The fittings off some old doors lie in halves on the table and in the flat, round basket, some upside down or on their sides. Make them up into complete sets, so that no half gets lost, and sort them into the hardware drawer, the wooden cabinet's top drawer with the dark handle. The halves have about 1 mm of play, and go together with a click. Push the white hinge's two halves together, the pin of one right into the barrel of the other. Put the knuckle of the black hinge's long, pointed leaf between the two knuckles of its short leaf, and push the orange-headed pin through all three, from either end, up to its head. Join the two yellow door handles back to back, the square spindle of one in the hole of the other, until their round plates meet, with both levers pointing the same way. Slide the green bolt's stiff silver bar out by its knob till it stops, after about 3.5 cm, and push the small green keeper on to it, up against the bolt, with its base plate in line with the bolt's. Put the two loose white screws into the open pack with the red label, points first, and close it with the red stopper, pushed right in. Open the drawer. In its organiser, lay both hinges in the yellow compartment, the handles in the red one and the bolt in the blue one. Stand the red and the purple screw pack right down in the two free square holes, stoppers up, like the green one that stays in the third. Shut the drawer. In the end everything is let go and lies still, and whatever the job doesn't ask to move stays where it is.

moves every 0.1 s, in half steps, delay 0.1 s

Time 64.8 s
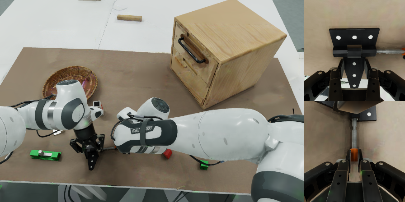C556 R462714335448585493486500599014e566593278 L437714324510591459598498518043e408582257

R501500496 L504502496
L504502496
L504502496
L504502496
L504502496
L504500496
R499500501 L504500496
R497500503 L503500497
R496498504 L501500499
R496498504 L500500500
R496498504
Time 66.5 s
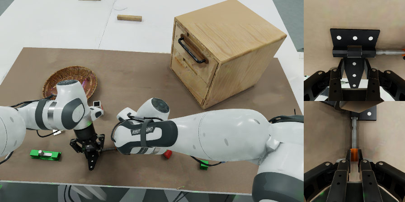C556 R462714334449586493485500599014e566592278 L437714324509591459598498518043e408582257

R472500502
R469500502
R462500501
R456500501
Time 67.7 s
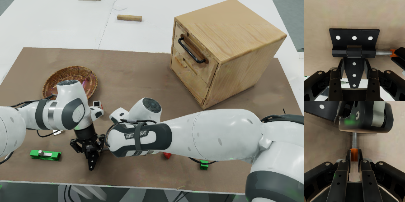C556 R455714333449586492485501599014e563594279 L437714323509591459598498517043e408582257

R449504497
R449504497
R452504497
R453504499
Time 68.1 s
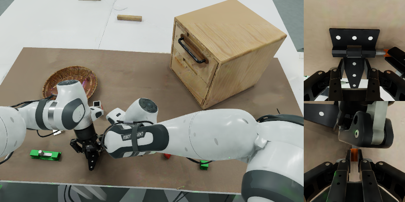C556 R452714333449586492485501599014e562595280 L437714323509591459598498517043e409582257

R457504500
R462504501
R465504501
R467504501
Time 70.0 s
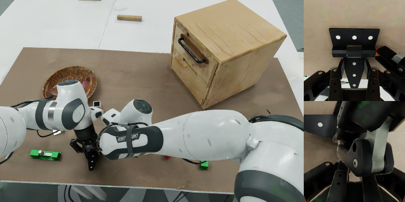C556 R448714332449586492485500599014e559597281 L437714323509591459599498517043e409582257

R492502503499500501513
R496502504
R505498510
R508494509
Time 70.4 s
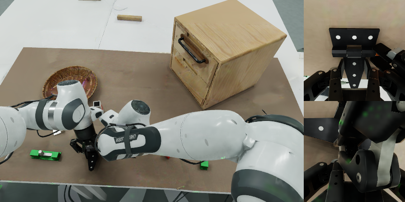C556 R446715332449585491484501599027e558598281 L437714323509591459599498517043e409582257

R508492509
R507494507
R507494504
R507496501
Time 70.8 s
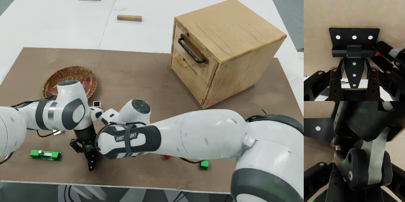C556 R446715333448585491485501599027e558598282 L437714323509591459599498517043e409582257

R505498497
R514484496
R520470496
R538448499
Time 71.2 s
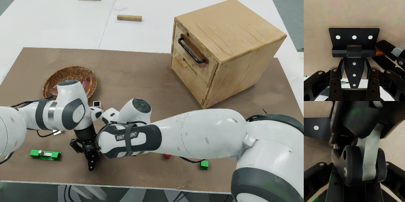C556 R446714334448585492485500599027e559597281 L437714323509591459599498517043e409582257

R556430497
R555442492
R566450489
R573460487
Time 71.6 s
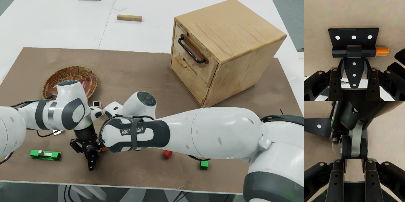C556 R451705337447585493486500599027e564593278 L437714323509591459599498517043e409582257

R561474485 L501488501
R549482484 L501478501
R533490481 L501454501
R520496480 L501430501
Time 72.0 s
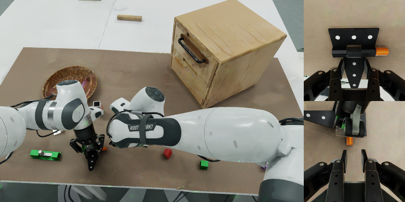C556 R457702337448585493487500599027e567591275 L436714324509591459598498517043e408582256

R514500481 L501408499
R515500484 L500394494
R513500485 L498402490
R512498487 L495414488
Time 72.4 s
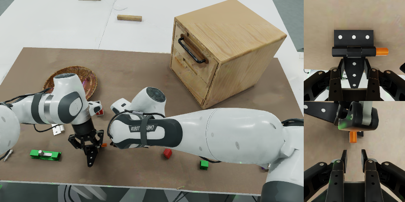C556 R458702336448585493486500599027e568590274 L437704325511590459599496517043e407582252

R524490500504502496500 L491424489
R534482516508508491500 L488428492498498506490
R548472540515516484500 L478426504498498506490
R557466559518524476500 L467422513498498509490
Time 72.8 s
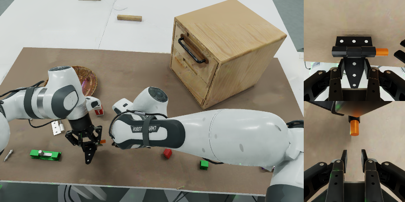C556 R461700337450587495487498599027e570589272 L437697326512590459599495516043e406582248

R555466559518526476500 L464426516499498507490
R550464561520528478500 L458430524499498507490
R549462562523528477500 L452434530498498506490
R542466558520526480500 L454442528498500506490
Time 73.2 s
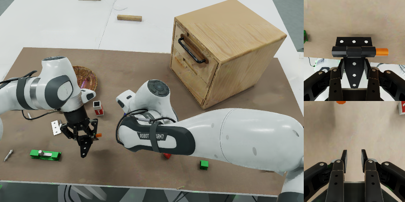C556 R470694347461592509498490599027e572587268 L433690330511591459598496517043e406582249

R542464561523528480500 L448448534
R542462564523528480500 L447452539496502504490
R538464560522526482500 L450458538496502504490
R536460562522526482500 L447460541496502504490
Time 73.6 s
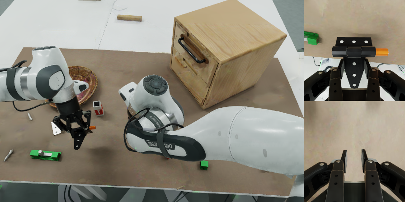C556 R478689357473593523509478597027e574586266 L427685336511591460598496518043e406582251

R537456567522528482500 L446460543493502505490
R532458563520526483500 L449462540493504505490
R532454566523528483505 L447460541493504505490
R534452570524528482505 L446458543496504504490
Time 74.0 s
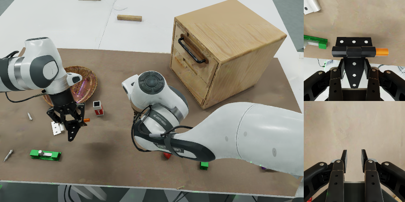C556 R486683365485592535518468593027e576585265 L420682343511591460598496518043e406582256

R528456565523526483505 L449458540496502504490
R530454566525526484500 L448456537496502504490
R531452570527526484500 L450456536495502506490
R528456565527524484500 L455458530493502505490
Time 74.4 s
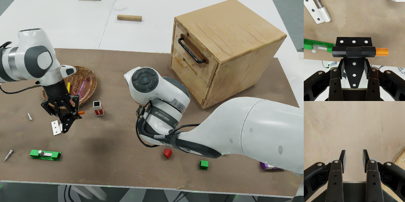C556 R494677374498588547526455586032e576585265 L414679350512591461598495518043e406582262

R528454568529524486500 L467464519493502505490
R530452569530526484500 L475470510493502505490
R525456565528524487500 L482474503495504506490
R525454568530524487505 L484474497495504506490
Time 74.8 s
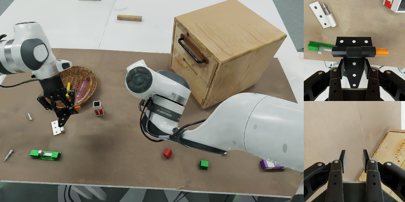C556 R502670382512582557531443576032e576585266 L412678353512591460598495518043e406583265

R527454572532524485505 L487476494496502504490
R523458568530522487505 L487476491496502504490
R524458569530520487500 L488476489496502504490
R524458572533522487500 L488476489496502504490
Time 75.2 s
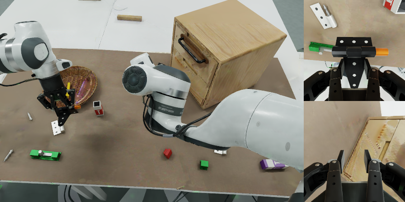C556 R510662390524572565534431564037e576585266 L411677353511591459598496518043e406583266

R521462567532520488500 L491478492
R523460568533520489500 L494484495
R525458568535520488500 L498492496
R524460564533518487500 L503498497
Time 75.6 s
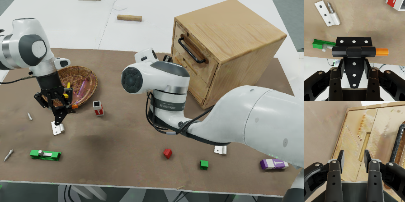C556 R519655398537561571535421550037e575586268 L409675353510590458598498517043e406583266

R527460564535516488500 L504500496
R532460563538516488500 L503500497
R528464559535514488500
R532474560535514488500
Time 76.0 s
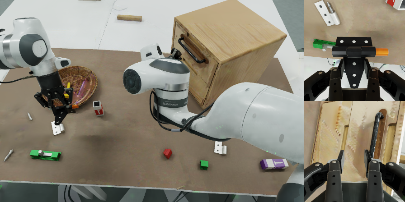C556 R529649404548547575533412534037e574586269 L410675353509590458599498517043e406583266

R536482564535514488500
R522492557529510491500
R514506560521506494500
R507514565515502498500
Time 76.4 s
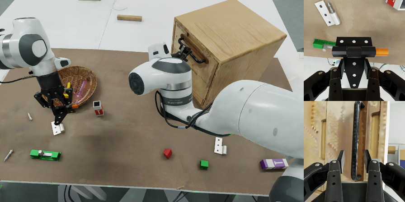C556 R538646410555535575531407521037e574587272 L410674353509590458599498517043e406583266

R501516565511498499500
R497518564508496499500 L503502497
R485516553507494501494 L503502497
R476512545507492501494
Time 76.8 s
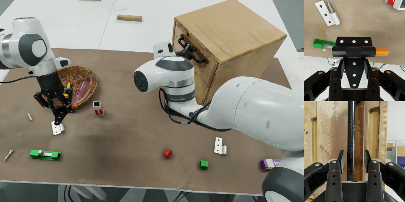C556 R543648415558533574530406518037e573588274 L410674352509590458599498517043e406583266

R468510539507492501489
R465508533509492502495
R465508530507492504500
R465506530506492502500
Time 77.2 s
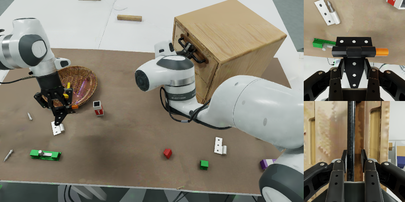C556 R544648416558533574530406518026e572589275 L410674352509590458599498517043e406583265

R465506530506492502500
R472506526507492501500
R480508520504496501500
R489506509
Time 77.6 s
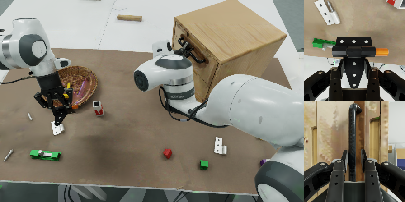C556 R540649419555531577530406516026e571590277 L410674352509590458599498517043e406583265

R495500503
R497496497
R500496494500500500474
R502498494500500500474
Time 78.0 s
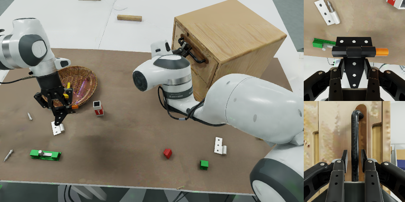C556 R539649420555531578530406516025e570591278 L410674352509590458599498517043e406583265

R504500496499500499476
R505500494499500499487
R504500496499500499487
R504500496499500499487
R504500496
R504500496
R504500496
R504500496
R488500487
R472500478
R447500464
R422500449
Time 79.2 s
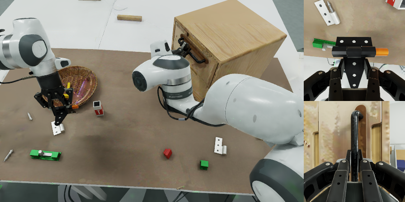C556 R538649420555531578530406516013e569591278 L410674352509590458599498517043e406583265

R418500448
R410500445
R410500445
R423500451499506501490
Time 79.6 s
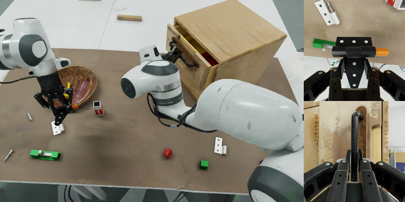C556 R526649413553530579529406517013e567591276 L410674352509590458599498517043e406583265

R422500449499508501490
R418500448499508501490
R425500452499508501490
R420500448499508501490
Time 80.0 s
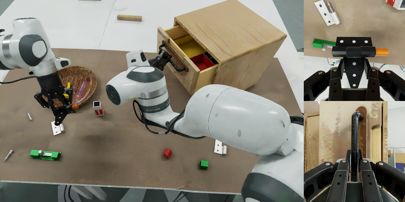C556 R515649407552530580529406517013e563593276 L410674352509590458599498517043e406583265

R416500447499508501490
R425500452499508501490
R419502450499508501490
R416502447499510501490
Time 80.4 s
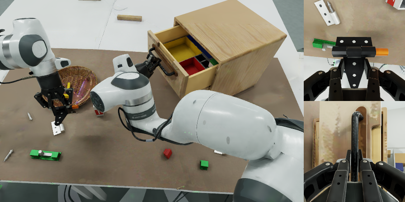C556 R504649401552530580529406517013e558595276 L410674352509590458599498517043e406583265

R422502449499510501490
R418502448499510501490
R416502447497508500490
R422502449496508502490
